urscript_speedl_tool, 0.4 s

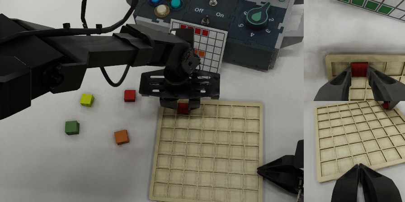R 110 711 183, -79 54 29, 35 1 94, 0. L -37 708 329, 0 100 0, 99 0 -13, 22. Camera 729, -13 89 43, 99 14 0

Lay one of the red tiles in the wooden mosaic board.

speedl(in_tool([0.000, 0.000, 0.000, 0.00, 0.00, 0.00]), a=5) # right
rq_move(255) # right
speedl(in_tool([-0.003, -0.001, -0.001, 0.00, 0.00, 0.00]), a=5) # left
rq_move(211) # left
